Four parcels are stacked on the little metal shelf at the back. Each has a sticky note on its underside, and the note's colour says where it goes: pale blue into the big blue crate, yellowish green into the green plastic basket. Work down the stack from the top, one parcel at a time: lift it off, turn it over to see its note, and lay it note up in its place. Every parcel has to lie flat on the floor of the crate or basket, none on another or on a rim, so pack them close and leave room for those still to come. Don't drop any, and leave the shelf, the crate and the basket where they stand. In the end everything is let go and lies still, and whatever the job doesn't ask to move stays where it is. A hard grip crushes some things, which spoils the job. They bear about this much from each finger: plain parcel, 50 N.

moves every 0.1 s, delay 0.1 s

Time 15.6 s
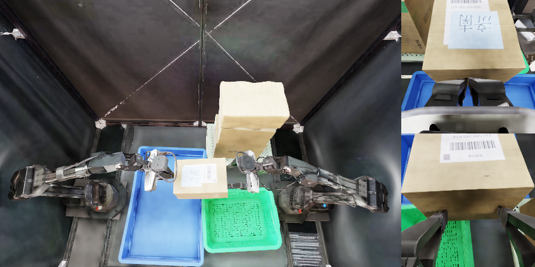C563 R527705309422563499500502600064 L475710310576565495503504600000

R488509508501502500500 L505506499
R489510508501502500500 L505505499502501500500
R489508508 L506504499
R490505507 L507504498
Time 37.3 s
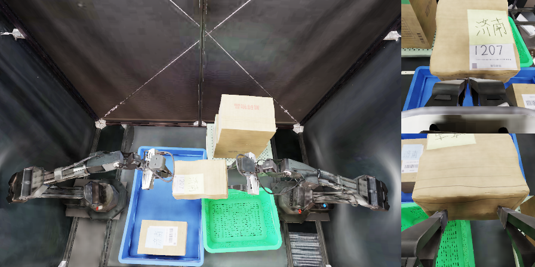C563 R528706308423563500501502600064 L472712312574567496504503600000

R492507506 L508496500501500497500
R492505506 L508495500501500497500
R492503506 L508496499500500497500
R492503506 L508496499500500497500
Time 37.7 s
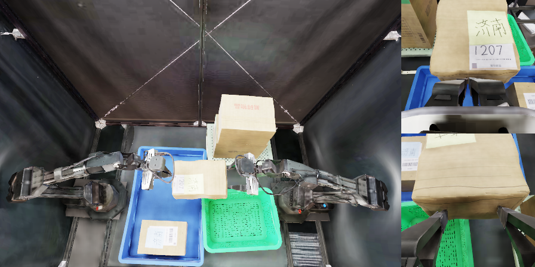C563 R528708308423564500501501600064 L472713312574567496504501600000

R492503506 L508496500500500497500
R492502506 L508496500500500497500
R492502506 L508496500500500497500
R492502506 L508496500500500497500
R492502506 L508496500500500497500
R492502506 L508496500500500497500
R492502506 L508496500500500497500
R492502506 L508496500500500497500
R492502506 L508496500500500497500
R497504502500502500500 L514496496
R503505498501501499500 L521497492500499499500
R515508491501500496500 L532499484501499501500
R524508486501500495500 L541498479502499502500
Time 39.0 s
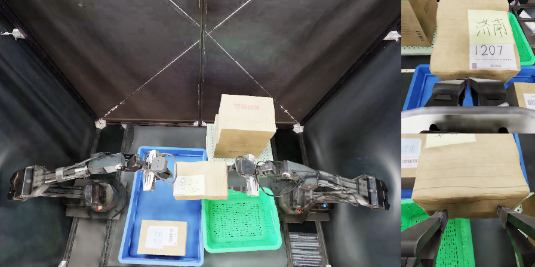C563 R531710306425566500501501600064 L475715310572570497502502600000

R517507490501500496500 L535494483
R518508489501500496500 L535494484503500500500
R522509488501500495500 L539493484502498501500
R516507490501500497500 L534492487
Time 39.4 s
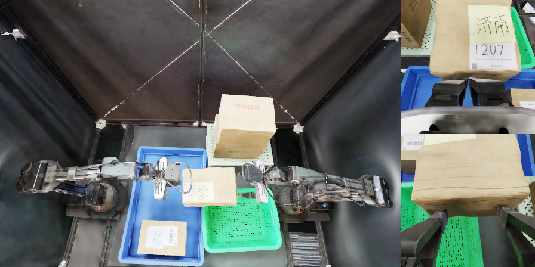C563 R540713300430571499500501600064 L484718303566575499500501600000

R517509489501499496500 L535493486502499499500
R521510488502500495500 L540494487502498500500
R515507491501500497500 L533492491
R515508491502499497500 L534493490502499499500
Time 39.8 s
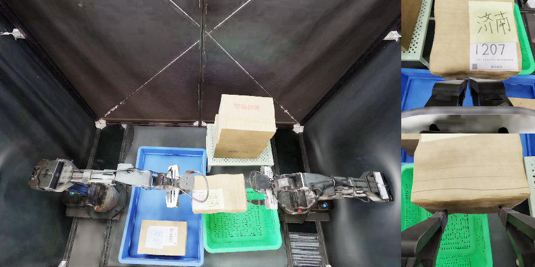C563 R548715295435576498498501600064 L492720297561579500499501600000

R520511489502499496500 L539495491502497500500
R524513486502499495500 L542498488502497501500
R523513485503499495500 L541498487502498500500
R520514488503499496500 L538500491502498500500
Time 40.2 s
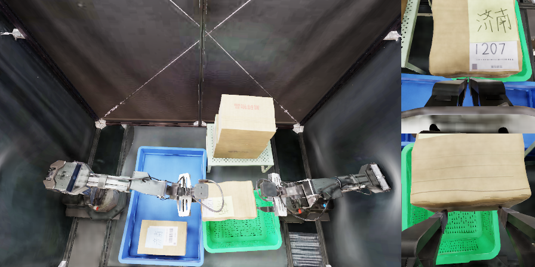C563 R558720289440580496497502600064 L501723290555583501497501600000

R518514490504499496500 L536500494502497500500
R516516491504499497500 L533502497502497500500
R515517491504499498500 L532503498502497500500
R514521492503499498500 L530507499502497500500
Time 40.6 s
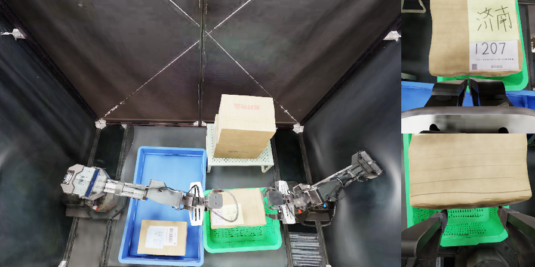C563 R568726283447585496495502600064 L511729283549587502496500600000

R513524492503499498500 L528511500501497500500
R510530493503499498500 L525517501501497500500
R509534494503499499500 L523521503501498499500
R504528497503500500500 L518515505
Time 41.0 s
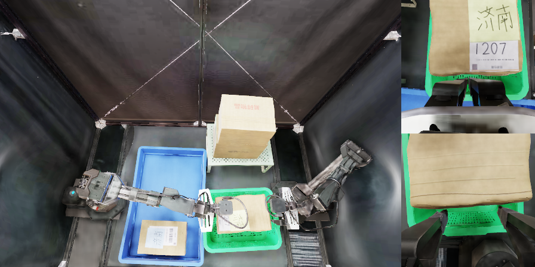C563 R574737279452588496494502600064 L518738279544590502495500600000

R500529498 L514517506501498497500
R498534500502500501500 L512523506501498497500
R495528501502499502500 L509520508502499497500
R494528501502499502500 L507523510502499497500
